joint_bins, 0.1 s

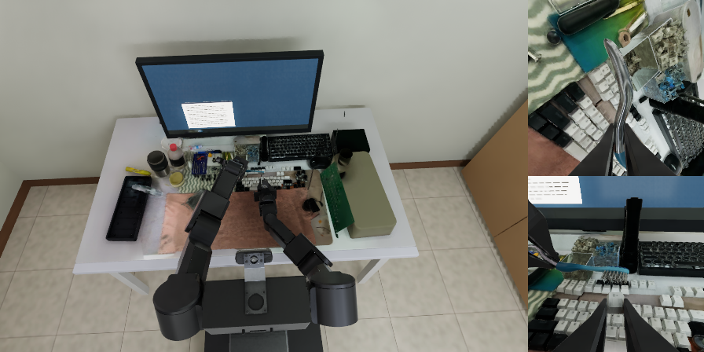R joints -29 3 43 -66 -23 -32 3, 607 -36 78, 99 10 -12, 10 -100 -1, 16. L joints 58 2 -33 46 100 65 -9, 669 60 93, 54 -14 -83, 71 -45 54, 10. Camera -165 -21 1294, 55 -2 -84, -5 -100 -1

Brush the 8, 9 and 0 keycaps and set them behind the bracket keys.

128 128 128 128 128 128 128 28 125 126 128 130 128 128 128 0
